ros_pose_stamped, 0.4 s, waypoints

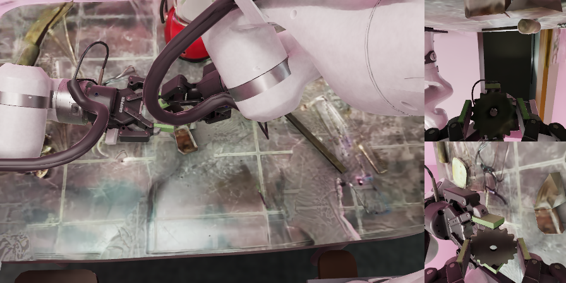R 393 34 144, 8 70 -71, -9 -70 -70, 66. L 394 36 137, -11 -99 -9, 99 -11 0, 65. Camera -7 -4 854, 42 -5 -90, -4 -100 4
right_pose: {position: {x: 0.3929, y: 0.0342, z: 0.1438}, orientation: {x: -0.923, y: 0.055, z: -0.020, w: 0.380}}
right_gripper: {position: 0.0661}
left_pose: {position: {x: 0.3940, y: 0.0357, z: 0.1370}, orientation: {x: 0.549, y: 0.491, z: -0.505, w: 0.449}}
left_gripper: {position: 0.0653}

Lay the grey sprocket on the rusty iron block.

right_pose: {position: {x: 0.3921, y: 0.0353, z: 0.1447}, orientation: {x: -0.922, y: 0.054, z: -0.019, w: 0.382}}
right_gripper: {position: 0.0261}
left_pose: {position: {x: 0.3940, y: 0.0350, z: 0.1378}, orientation: {x: 0.550, y: 0.491, z: -0.507, w: 0.446}}
left_gripper: {position: 0.0853}
